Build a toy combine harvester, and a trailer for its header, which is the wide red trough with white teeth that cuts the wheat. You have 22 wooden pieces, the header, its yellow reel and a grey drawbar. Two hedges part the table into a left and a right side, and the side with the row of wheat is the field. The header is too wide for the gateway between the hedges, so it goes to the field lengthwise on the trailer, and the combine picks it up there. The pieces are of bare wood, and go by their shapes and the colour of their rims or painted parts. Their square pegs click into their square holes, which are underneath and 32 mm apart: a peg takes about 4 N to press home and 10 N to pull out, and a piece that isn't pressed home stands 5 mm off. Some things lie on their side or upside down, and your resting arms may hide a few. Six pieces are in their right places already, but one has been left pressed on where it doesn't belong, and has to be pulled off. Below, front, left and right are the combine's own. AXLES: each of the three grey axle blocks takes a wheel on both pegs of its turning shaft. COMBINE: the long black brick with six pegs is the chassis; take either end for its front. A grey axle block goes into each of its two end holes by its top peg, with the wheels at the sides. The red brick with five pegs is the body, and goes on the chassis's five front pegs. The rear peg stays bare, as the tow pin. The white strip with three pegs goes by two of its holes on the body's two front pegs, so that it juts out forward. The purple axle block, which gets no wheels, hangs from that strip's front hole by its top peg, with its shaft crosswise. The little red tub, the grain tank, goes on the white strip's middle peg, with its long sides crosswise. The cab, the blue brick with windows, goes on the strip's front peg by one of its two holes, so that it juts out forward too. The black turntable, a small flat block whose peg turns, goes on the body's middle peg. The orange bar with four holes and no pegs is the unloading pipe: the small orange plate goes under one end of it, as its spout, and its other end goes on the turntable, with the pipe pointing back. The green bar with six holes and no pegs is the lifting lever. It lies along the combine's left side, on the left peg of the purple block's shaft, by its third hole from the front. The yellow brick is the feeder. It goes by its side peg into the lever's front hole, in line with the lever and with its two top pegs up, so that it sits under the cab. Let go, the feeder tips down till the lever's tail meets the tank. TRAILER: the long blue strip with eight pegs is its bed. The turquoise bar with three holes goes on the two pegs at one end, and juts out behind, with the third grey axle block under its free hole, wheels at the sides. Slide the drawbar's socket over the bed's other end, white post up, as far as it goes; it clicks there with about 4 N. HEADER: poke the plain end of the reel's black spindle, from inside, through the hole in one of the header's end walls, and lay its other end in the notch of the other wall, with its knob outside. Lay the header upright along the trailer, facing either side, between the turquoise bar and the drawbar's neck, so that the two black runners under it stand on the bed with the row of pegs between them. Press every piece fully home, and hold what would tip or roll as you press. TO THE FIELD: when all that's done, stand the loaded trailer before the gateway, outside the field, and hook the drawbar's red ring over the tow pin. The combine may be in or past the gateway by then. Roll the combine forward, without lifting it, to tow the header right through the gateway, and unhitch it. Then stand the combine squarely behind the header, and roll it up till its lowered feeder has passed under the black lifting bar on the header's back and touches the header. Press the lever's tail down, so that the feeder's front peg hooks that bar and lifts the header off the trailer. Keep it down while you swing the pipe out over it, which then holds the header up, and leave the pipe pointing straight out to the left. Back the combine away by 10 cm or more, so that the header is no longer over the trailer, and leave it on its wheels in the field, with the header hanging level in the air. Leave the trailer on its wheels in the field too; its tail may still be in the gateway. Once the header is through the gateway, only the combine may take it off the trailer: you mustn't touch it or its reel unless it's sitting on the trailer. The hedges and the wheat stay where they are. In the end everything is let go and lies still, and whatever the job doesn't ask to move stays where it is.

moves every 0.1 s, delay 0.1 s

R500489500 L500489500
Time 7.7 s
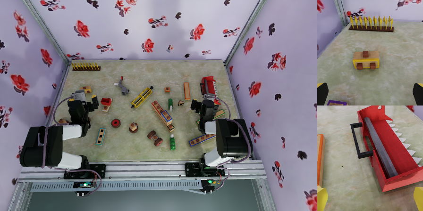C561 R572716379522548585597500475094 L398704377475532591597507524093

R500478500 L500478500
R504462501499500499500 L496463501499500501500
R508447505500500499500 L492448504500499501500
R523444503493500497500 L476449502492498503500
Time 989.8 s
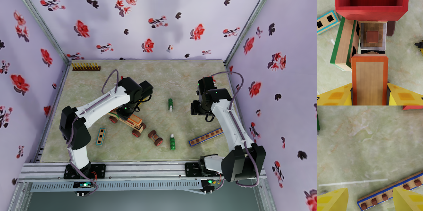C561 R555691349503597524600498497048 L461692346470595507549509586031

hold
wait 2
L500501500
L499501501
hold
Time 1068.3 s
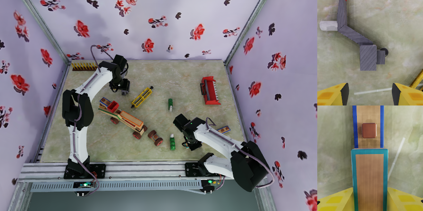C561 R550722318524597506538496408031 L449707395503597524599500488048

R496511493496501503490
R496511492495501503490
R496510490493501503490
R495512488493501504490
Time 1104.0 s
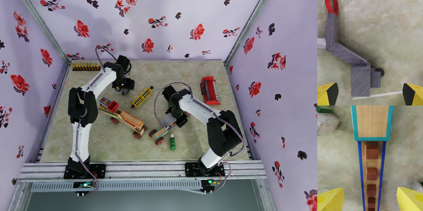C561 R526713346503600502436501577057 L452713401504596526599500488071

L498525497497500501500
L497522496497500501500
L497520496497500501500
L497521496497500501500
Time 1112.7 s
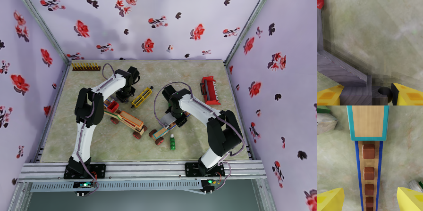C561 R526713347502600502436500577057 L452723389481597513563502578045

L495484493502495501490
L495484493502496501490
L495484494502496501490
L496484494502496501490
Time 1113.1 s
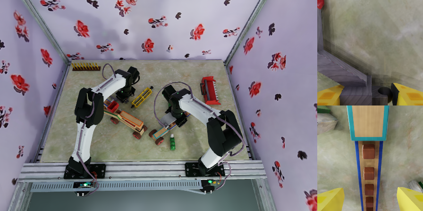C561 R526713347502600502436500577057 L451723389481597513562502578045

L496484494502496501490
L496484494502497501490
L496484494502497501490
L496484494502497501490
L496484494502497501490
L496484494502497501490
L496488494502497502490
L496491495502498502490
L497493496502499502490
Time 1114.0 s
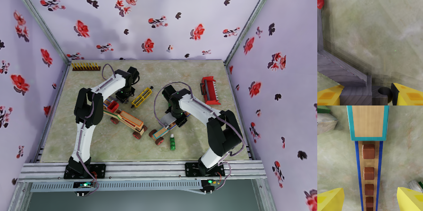C561 R526713347502600502436500577057 L451723389480597513561501579045

L497498498
L497499500503499502490
L498499502503499501490
L498501502503499501490
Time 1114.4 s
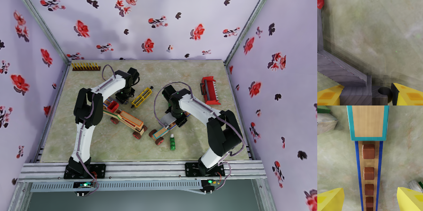C561 R526713347502600502436500577057 L451723387480597513560502580045

L498503502
L498503502
L498503502
L498503502
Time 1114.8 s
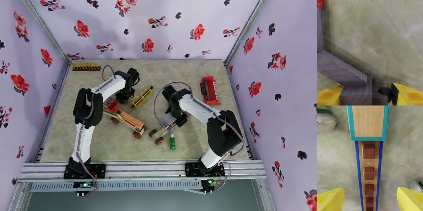C561 R526713347502600502436500577057 L451723387480597514560502580045

L498503502
L498503502
L498503502
L498503501
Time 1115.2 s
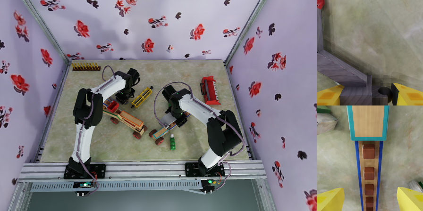C561 R526713347502600502436500577057 L451724387479597515560501580045

L499503500
L500503500
L500503500
L500503500
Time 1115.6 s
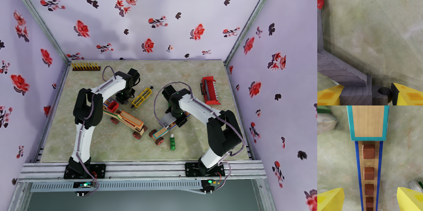C561 R526713347502600502436500577057 L451724387478596515560501580045

L500503500
L500503500
L500502500
L500502500
L500502500
L500502500
R500509499 L500502500499500500518
R501517499501501500500 L500502500499500500518
R501526499 L502494498500500500515
R500533501501502500500 L503486496
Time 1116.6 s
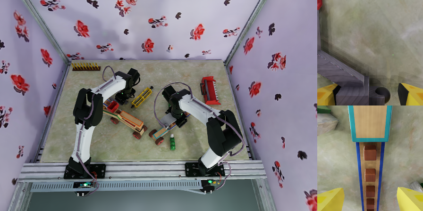C561 R526715346503600501436501577057 L451724388479596516560500580061

R498529505502502501500 L504479495
R497522507503502502500 L503473494
R497515507504501502500 L505469495
R497512505504501502500 L506468495
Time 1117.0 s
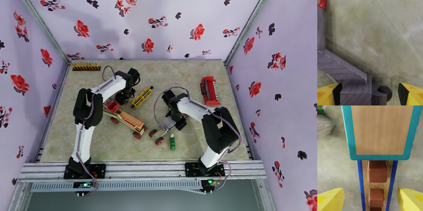C561 R527722345504600500436503577057 L451723387478596515559501580061

R498511504503501501500 L506469495
R499510503 L504470495
R500509503 L504469496
R500509502 L504468496
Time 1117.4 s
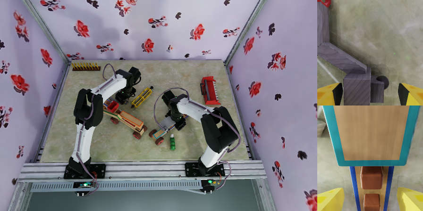C561 R526723346503600501437501577057 L452720387478597514559502580061

R500509502 L504468496
R500509501 L504470495
R501508501 L503472496
R501507501 L502474497
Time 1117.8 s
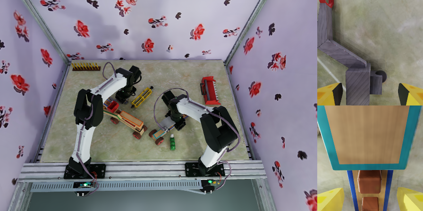C561 R526724346503600501437501577057 L453717386478597514559502580061

R501506502 L502475498
R500506502 L503475498
R500506502 L503475498
R500506501 L503475498
R500506502 L503475498
R500506501 L503475499
R501506501 L503475499
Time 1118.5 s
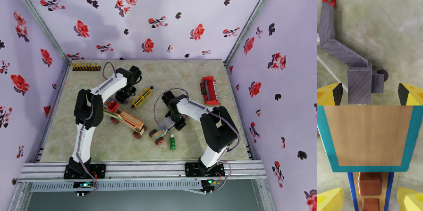C561 R526725346503600501437501577057 L453717386478597513559503581061

R501506501 L502478499
R501506501 L501482497
R500506501 L501484498
R501506501 L501484498
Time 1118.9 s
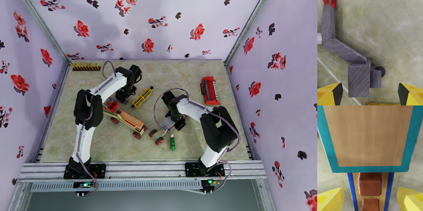C561 R526725346503600501437501577057 L453715386478597514559502580061

R501504502 L501484498
R500503502 L501484498
R500503502 L501484498
R500503501 L501484498
R500503502 L501484498
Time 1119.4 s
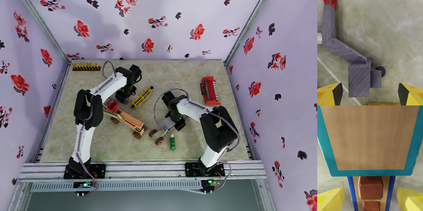C561 R526725346503600502437500578057 L453715386478597514559502580061

R500503502 L501485499
R500503502 L501489500
R500503502 L500496500
R500503502
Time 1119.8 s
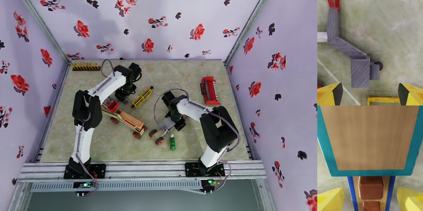C561 R526725346503600502437500578057 L454711386479596516560500580061

R501503501
R501502500
hold
hold
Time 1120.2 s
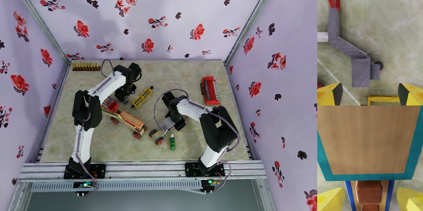C561 R526726347502600502437500578057 L454711386479596516560500580061

hold
hold
R500501500500500500460
R500500500500500500460
R500500500500500500462
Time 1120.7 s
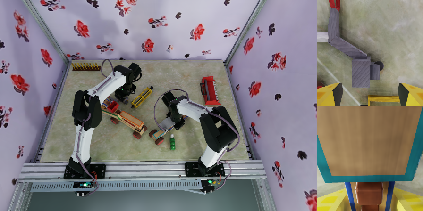C561 R526726347502600502437500578035 L454711386479596516560500580061

R500500500500500500470
R500500500500500500470
R500500500500500500470
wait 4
R500493500 L500500500498506501500
R500485500 L499498499496512501500
R500476500 L499498499494519502500
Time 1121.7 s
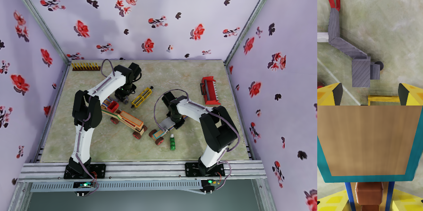C561 R526726347502600502437500578031 L454710386479596516562501579061

R500467500 L499498499493524502500
R499455501 L499499499492527502500
R499447500 L499499498491529502500
R500440498501504502490 L500500498491527501489
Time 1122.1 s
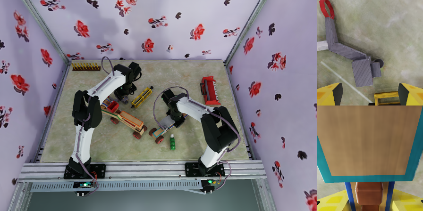C561 R526719348503600503437500578031 L454709386479596516577507563061

R502438496501507502490 L501500498492525500489
R503439493500509503490 L501502498492523500494
R504441493500515504490 L500502499492524500500
R504441494500520505490 L499501499491526500500
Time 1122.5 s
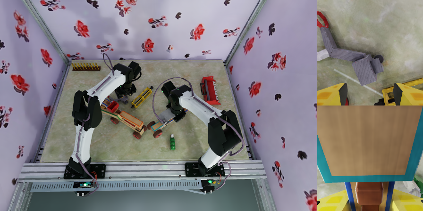C561 R525704350502600506443496582031 L454708385479597515589512544051

R504446495500524506490 L499501500491528500500
R502450496500526508490 L498502500490529500500
R501457495499527509490 L497504499490529500500
R500460496499528510490 L497505499490530500500
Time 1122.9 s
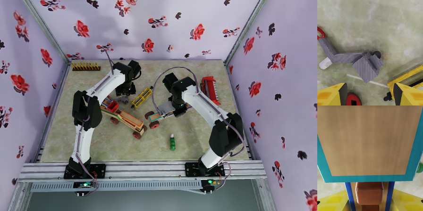C561 R525693352500600507464493593031 L454706385481597514597516519051

R498463498500528511490 L497507499490530500500
R497466500500528511490 L498506500490530499500
R496469501500528511490 L498505500491530499500
R495471503500528512490 L498505501491529499500
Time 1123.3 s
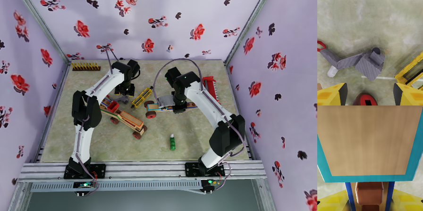C561 R525687354496600509487490599031 L454706384483598513598518494051

R494474505499528512490 L498507500491529499500
R493476506499528512490 L498507500491530499500
R492478508499528512490 L498507500491530498500
R492481509498528512490 L498507500491530498500
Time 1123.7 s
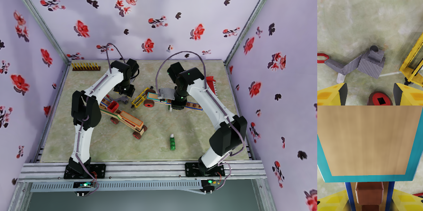C561 R524681357491599512517489598031 L453705384484598511591519464051

R492482511498528513490 L499507501491530498500
R492482512498528513490 L499506501492530498500
R491481513499528513490 L499507501492530498500
R491481514499527513490 L499509500491530498500
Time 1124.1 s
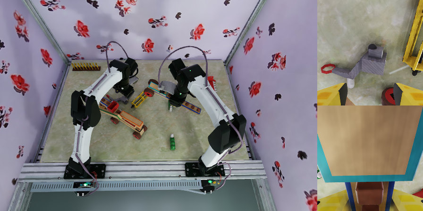C561 R523680360488598513541493591031 L452704384486598511580518443051

R491482514499527514490 L499509500491530498500
R491482515499527514490 L499509500491530497500
R491483517499527514490 L499510499491530497500
R489482519500527514490 L499511499491530497500
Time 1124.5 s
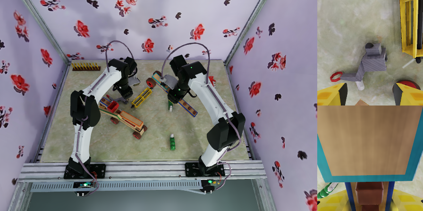C561 R522678363483598514566500575031 L452704384488599510558515420051

R490482520500527515490 L500510500492530497500
R489482521501527515490 L500510500492530497500
R489482524501527516490 L500509500492530497500
R488482527502527516490 L500509500492530496500
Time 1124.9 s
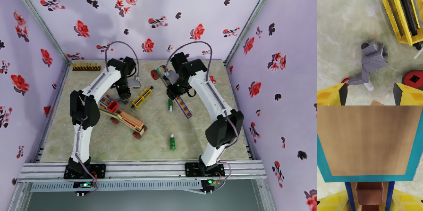C561 R521677366480597514583509554031 L451703384489599509534512407051

R488481529503526516490 L500510499492530496500
R488481530503526516490 L500510499492530496500
R488481530504526517490 L500510499492531496500
R488481531504526517490 L501510499492531496500
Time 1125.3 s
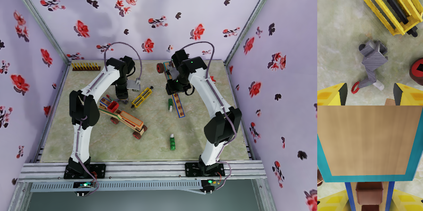C561 R520677371477596516593517533031 L451703384491599508511509401051

R489482532504526517490 L501510499492531496500
R489482533503526517490 L501510499492530496500
R489483534503525517490 L501511498492530496500
R489482535504525517490 L500512498492530496500
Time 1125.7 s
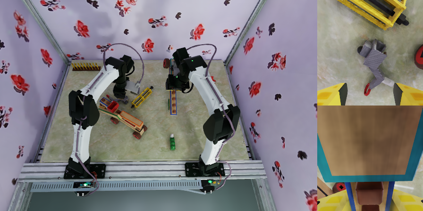C561 R519678376473594518596526507031 L451702384493599507483506402051

R490483534504524517490 L500512497492529495500
R490483533505522516490 L500512498493527495500
R491483530506518515490 L500512498493523495500
R491484527506514513490 L501512497493518496500
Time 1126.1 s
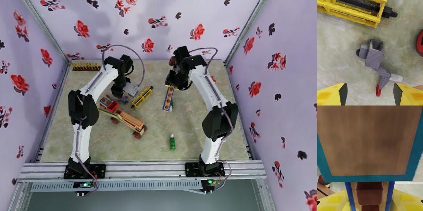C561 R518679381469593521592535483031 L450702384495600506459504409051

R492486524507510511490 L501513497494515496500
R493490522506508510490 L501513497494513496500
R494492521506507509490 L501513497494512495500
R495495520505507508490 L501513497494511495500
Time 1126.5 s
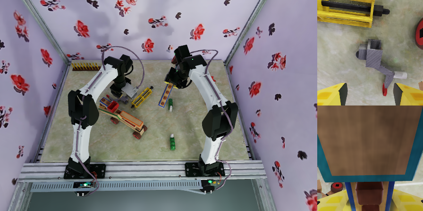C561 R517679384466591525587540472031 L450702384496600506446503416051

R495494518505505507490 L500513497494508496500
R495492516506503506490 L500513498494505496500
R496489514507501505490 L500513497494503496500
R496489513507500505490 L500513497494502496500
